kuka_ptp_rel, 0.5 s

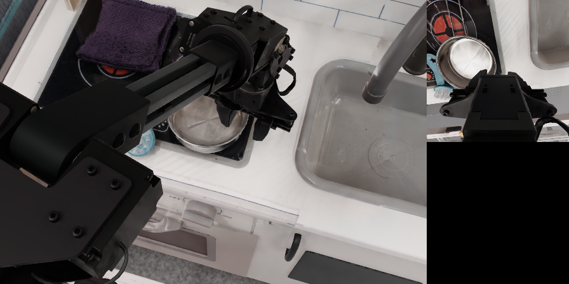R joints -14 5 32 4 54 -8, 261 -59 129, -1 1 -100, -16 -99 -1, 33. Camera -1 -104 659, 39 12 -91, 30 -95 0

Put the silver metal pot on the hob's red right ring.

PTP_REL {A1 0.35, A2 0.41, A3 -0.24, A4 -0.08, A5 -0.15, A6 0.39}
GRIP(32.0)
